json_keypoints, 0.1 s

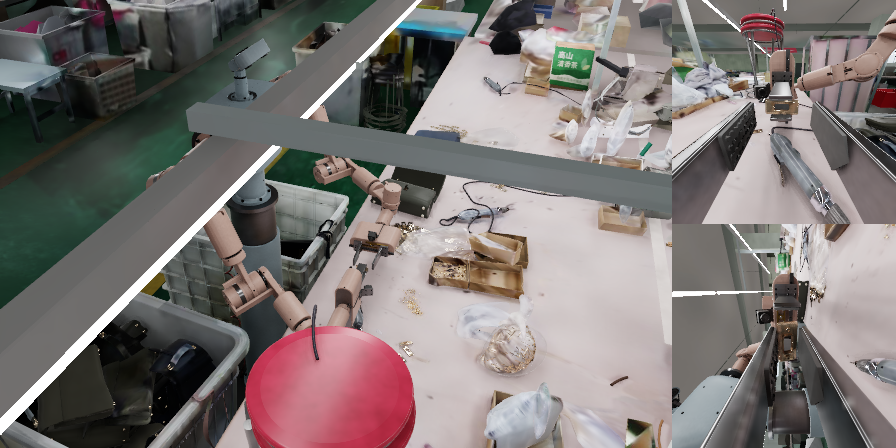R 461 -180 149, -3 100 0, 0 0 -100, 17. L 457 -141 150, 3 -100 1, -100 -3 1, 53. Camera 872 -1534 1286, -28 78 -56, 94 34 0
{"right": {"points": [465.1, -299.9, 149.4, 461.0, -180.0, 168.0, 461.0, -180.0, 131.0]}, "left": {"points": [452.6, -20.9, 149.2, 420.3, -142.1, 150.2, 493.3, -139.6, 149.7]}}

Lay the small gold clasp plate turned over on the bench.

{"right": {"points": [465.1, -297.3, 149.3, 461.0, -177.4, 164.3, 461.0, -177.3, 134.7]}, "left": {"points": [452.5, -22.6, 149.7, 420.7, -143.9, 150.1, 493.1, -141.2, 149.6]}}
